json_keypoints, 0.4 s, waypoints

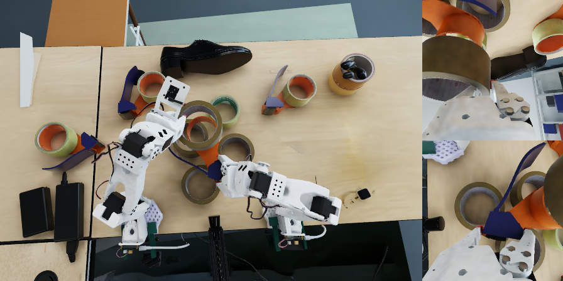R 76 -17 121, 17 41 -90, 99 -6 15, 53. L 204 72 197, 57 -36 -74, 51 86 -2, 8. Camera 6 14 696, 26 -3 -96, -5 -100 2
{"right": {"points": [56.1, -66.0, 228.9, 40.1, -15.0, 115.4, 112.3, -19.7, 126.7]}, "left": {"points": [135.0, 114.7, 285.7, 211.0, 84.0, 196.9, 196.5, 59.5, 197.5]}}

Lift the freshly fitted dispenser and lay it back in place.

{"right": {"points": [56.1, -65.8, 228.9, 60.3, -16.2, 118.6, 91.9, -18.2, 123.5]}, "left": {"points": [111.1, 134.6, 248.8, 198.0, 91.1, 177.7, 188.2, 73.7, 179.2]}}
